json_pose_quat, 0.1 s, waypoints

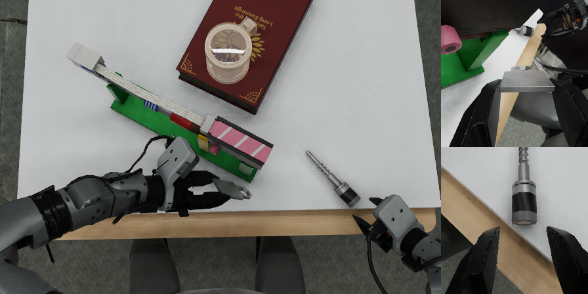R 166 -277 42, 54 47 -70, 65 -76 0, 41. L 208 -11 138, 5 -88 -48, -73 -36 58, 42. Camera 125 -11 952, 18 -1 -98, -4 -100 0
{"right": {"position": [0.166, -0.277, 0.042], "rotation": [0.136, -0.865, -0.318, -0.363], "gripper": 0.041}, "left": {"position": [0.208, -0.011, 0.138], "rotation": [0.459, 0.792, -0.333, 0.225], "gripper": 0.042}}

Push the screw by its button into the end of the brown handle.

{"right": {"position": [0.167, -0.281, 0.043], "rotation": [0.130, -0.866, -0.318, -0.363], "gripper": 0.042}, "left": {"position": [0.208, -0.011, 0.139], "rotation": [0.462, 0.788, -0.337, 0.226], "gripper": 0.000}}
